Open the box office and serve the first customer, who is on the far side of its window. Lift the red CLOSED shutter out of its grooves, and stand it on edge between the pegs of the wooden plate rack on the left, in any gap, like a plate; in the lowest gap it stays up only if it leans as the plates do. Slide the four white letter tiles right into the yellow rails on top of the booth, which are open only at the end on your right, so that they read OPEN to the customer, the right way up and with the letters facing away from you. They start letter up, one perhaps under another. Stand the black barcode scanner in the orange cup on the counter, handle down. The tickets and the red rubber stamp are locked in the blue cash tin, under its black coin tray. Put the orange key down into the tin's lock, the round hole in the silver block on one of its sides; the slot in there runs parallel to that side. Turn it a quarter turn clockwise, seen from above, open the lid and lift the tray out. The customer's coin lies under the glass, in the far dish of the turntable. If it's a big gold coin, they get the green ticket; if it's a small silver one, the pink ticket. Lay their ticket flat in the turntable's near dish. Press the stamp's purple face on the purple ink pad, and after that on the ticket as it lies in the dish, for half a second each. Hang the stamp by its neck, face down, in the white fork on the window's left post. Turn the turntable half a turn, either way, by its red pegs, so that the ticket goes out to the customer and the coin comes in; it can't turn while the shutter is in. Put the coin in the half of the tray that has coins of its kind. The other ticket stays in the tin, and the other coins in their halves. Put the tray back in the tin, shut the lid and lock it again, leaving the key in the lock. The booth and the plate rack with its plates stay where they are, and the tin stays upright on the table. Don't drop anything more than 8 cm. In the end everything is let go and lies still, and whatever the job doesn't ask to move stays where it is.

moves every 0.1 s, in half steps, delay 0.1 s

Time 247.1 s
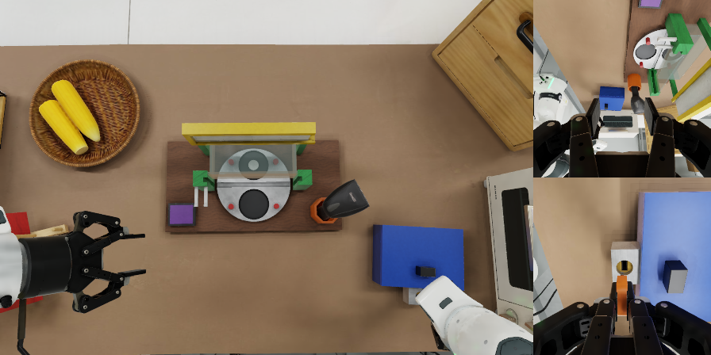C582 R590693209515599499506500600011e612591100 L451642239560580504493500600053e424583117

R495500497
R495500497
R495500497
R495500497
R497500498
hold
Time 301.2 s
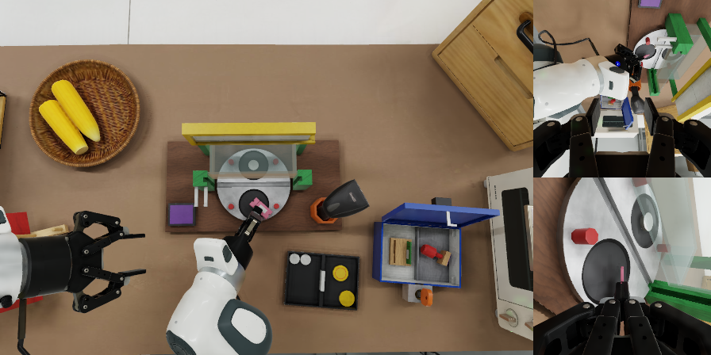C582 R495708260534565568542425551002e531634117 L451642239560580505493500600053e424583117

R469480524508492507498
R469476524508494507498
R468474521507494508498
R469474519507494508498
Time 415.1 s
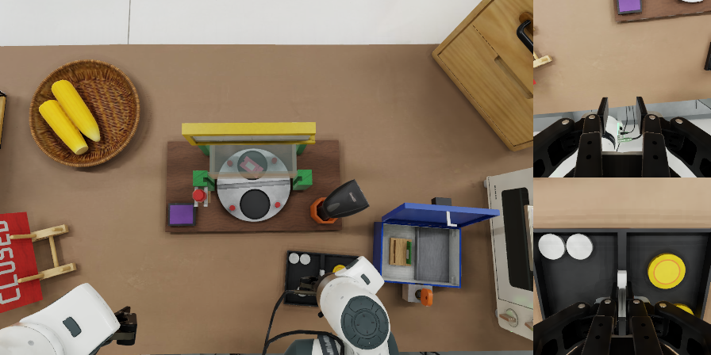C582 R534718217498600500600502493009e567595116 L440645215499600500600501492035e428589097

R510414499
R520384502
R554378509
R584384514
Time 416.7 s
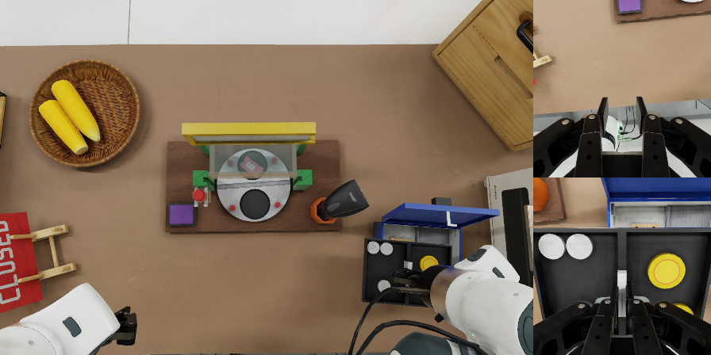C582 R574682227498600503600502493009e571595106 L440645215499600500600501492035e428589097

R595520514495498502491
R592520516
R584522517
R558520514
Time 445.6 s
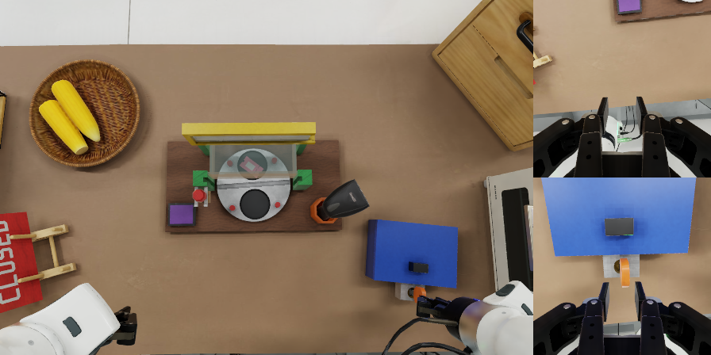C582 R586688211498600500599502488029e566604094 L440645215499600500600501492035e428589097

hold
hold
hold
R499518502
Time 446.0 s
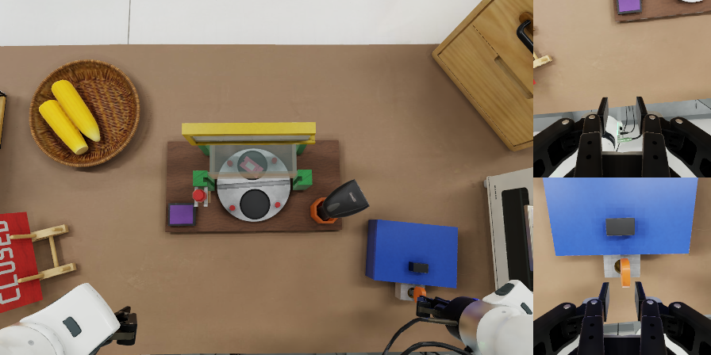C582 R586688211498600499599502489029e567604095 L440645215499600500600501492035e428589097

R499536502500498500500
R498552503
R498560503503498499500
R497558505
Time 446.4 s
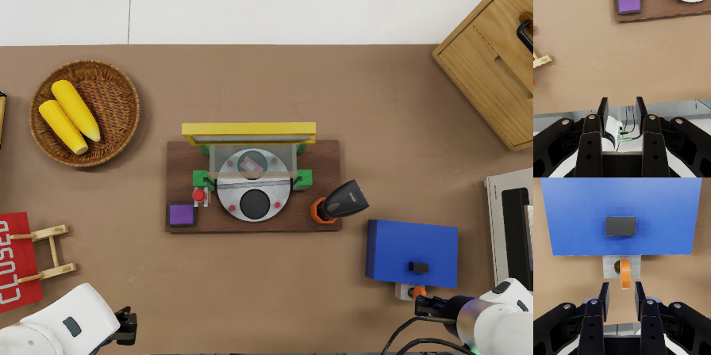C582 R586692211497600498599502490029e567603096 L440645215499600500600501492035e428589097

R498548503
R500540504
R500536504
R500534504
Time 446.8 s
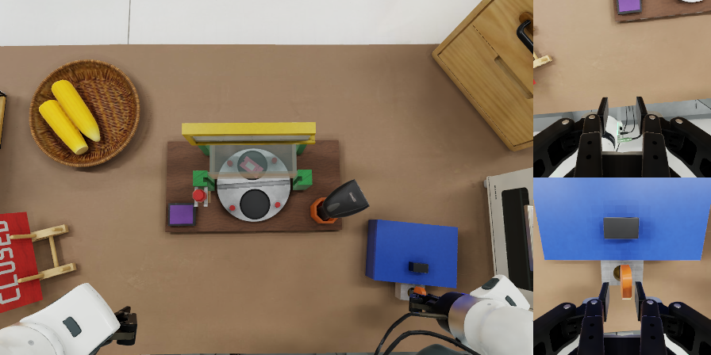C582 R586697211497600498600502491029e568601097 L440645215499600500600501492035e428589097

R500534504
R500534504
R500528504
R501522503
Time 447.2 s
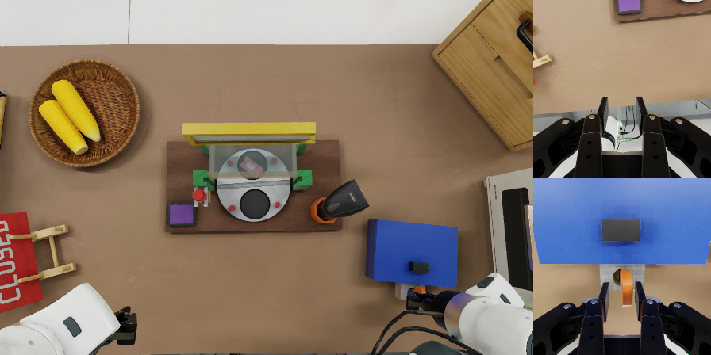C582 R586700212497600498600502491029e568601098 L440645215499600500600501492035e428589097

R501516503
R501514503
R501514503
R501512503
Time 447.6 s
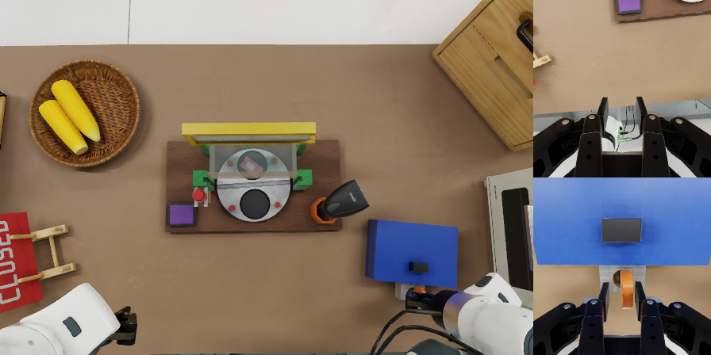C582 R586701212497600498600503491029e568600099 L440645215499600500600501492035e428589097

R502512501
R502506501
hold
hold
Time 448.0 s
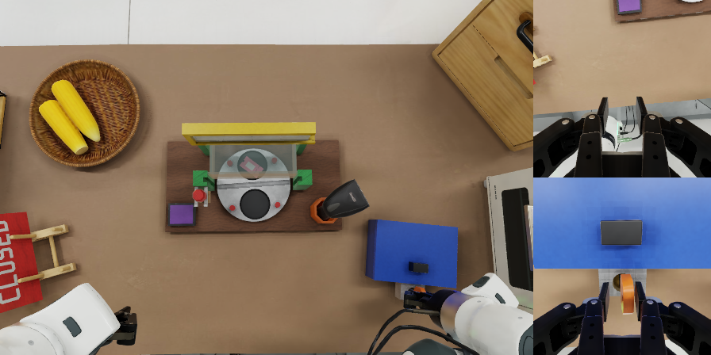C582 R586702212498600500600502490029e568601099 L440645215499600500600501492035e428589097

hold
hold
R501498498500498500470
R501498498500498500470
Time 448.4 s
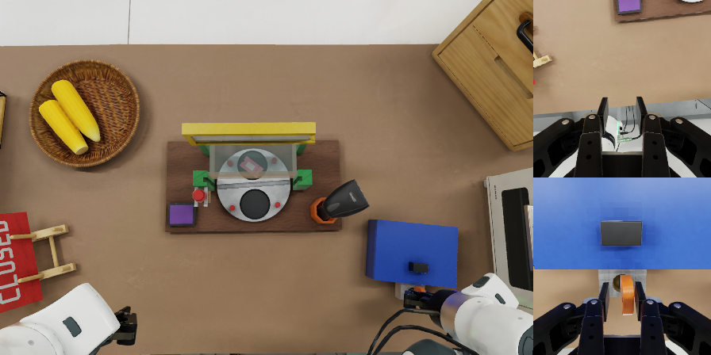C582 R586702212498600500600502491029e568601099 L440645215499600500600501492035e428589097

R501500498500500500471
R499500497500500500487
R498500499500500500489
R498500499500500500489
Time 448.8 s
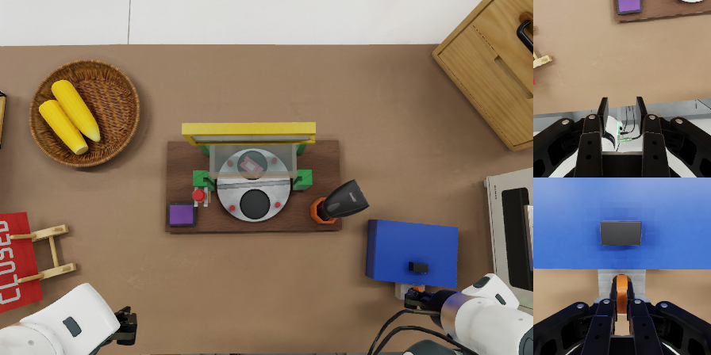C582 R586702212498600500600502491011e568601098 L440645215499600500600501492035e428589097

R500500500500500500489
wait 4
R500500500500478500490
R500500500500458500490
R500500500500432500490
R500500500500416500490
R500500500500404500490
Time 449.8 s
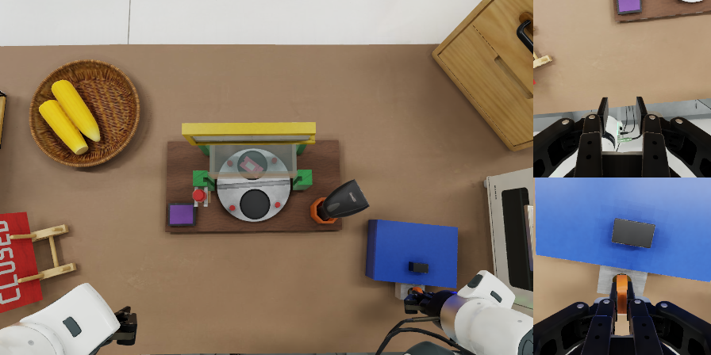C582 R586702212498600501599501513011e569601098 L440645215499600500600501492035e428589097

R500502500500400500490
R500504500499398502490
R500504500499398502490
R500506500497398501490
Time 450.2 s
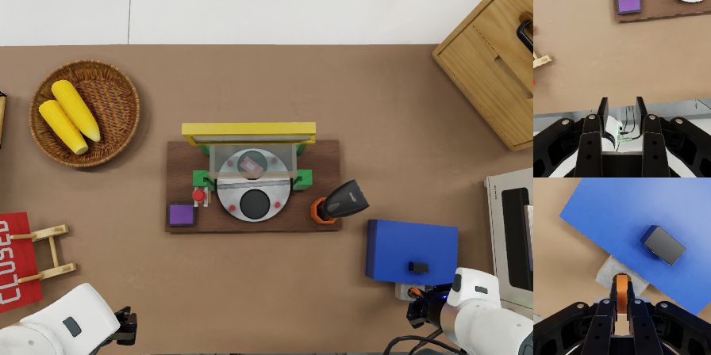C582 R586701212498600502577500564011e576598097 L440645215499600500600501492035e428589097

R500506500498398499490
R500506500498398499490
R500506500498398499490
R502506501500400500490
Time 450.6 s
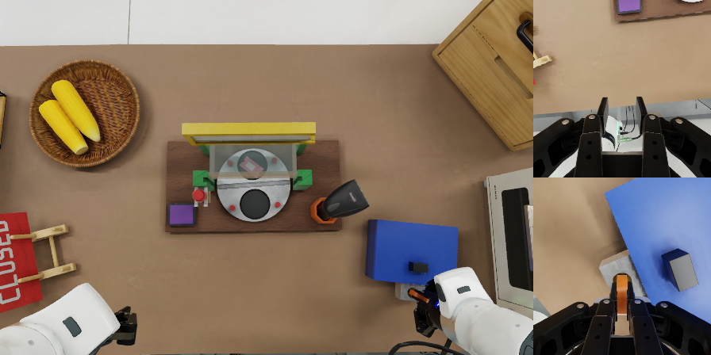C582 R586701212498600502536498593011e583595098 L440645215499600500600501492035e428589097

R502506501500402500490
R502506501497430501490
R502506501497458501490
R502506501496480500490
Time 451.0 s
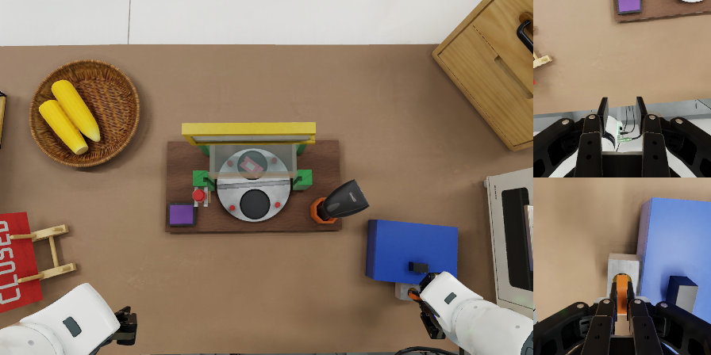C582 R586701212497600502498497600011e587593098 L440645215499600500600501492035e428589097

R502506501496490500490
R502506501497494498490
R502506501496494500490
R502506501
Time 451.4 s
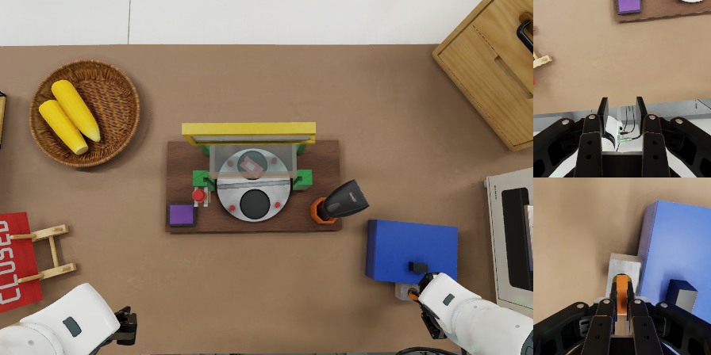C582 R586701212498600502494498600011e589593099 L440645215499600500600501492035e428589097

R502506501
R502506501
R502506501
R502506501
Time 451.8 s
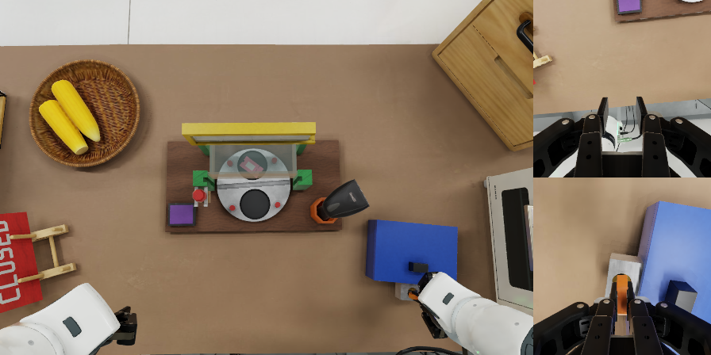C582 R586701212497600502493498600011e590592100 L440645215499600500600501492035e428589097

R502506501
R502506501498500499519
R502506501498500499519
R502506501498500499519
R502504501498502499510
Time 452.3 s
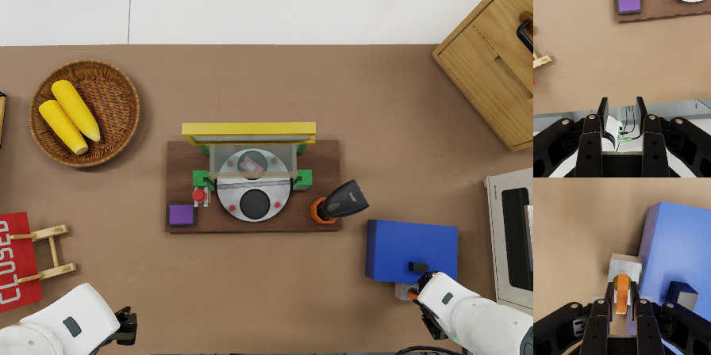C582 R586702212497600500492499600030e590592100 L440645215499600500600501492035e428589097

R503500504
R503494506
R503492506
R503492506
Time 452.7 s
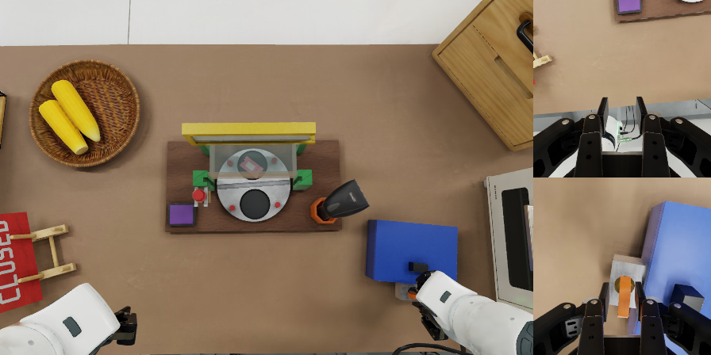C582 R586703212497600500492500600029e590591102 L440645215499600500600501492035e428589097

R503494504
R503496502
R504498500
R504480500
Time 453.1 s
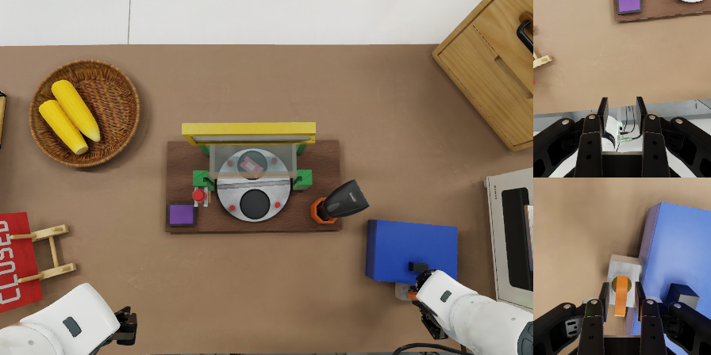C582 R586702212497600500492500600029e590591101 L440645215499600500600501492035e428589097

R504462500
R502436497
R502418492
R501404489
